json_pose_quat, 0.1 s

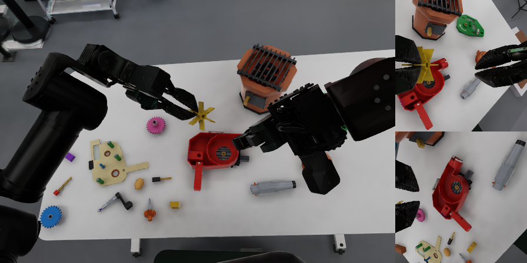R 427 -42 226, 25 40 -88, -60 78 18, 15. L 494 72 236, -2 -61 -79, -85 43 -32, 3. Camera 155 -3 854, 42 9 -90, 3 -100 -9
{"right": {"position": [0.427, -0.042, 0.226], "rotation": [0.185, -0.293, 0.925, 0.156], "gripper": 0.015}, "left": {"position": [0.494, 0.072, 0.236], "rotation": [0.163, 0.455, -0.830, 0.280], "gripper": 0.003}}

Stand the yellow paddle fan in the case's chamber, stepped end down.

{"right": {"position": [0.424, -0.039, 0.242], "rotation": [0.203, -0.244, 0.933, 0.172]}, "left": {"position": [0.484, 0.040, 0.254], "rotation": [0.195, 0.468, -0.814, 0.283], "gripper": 0.000}}
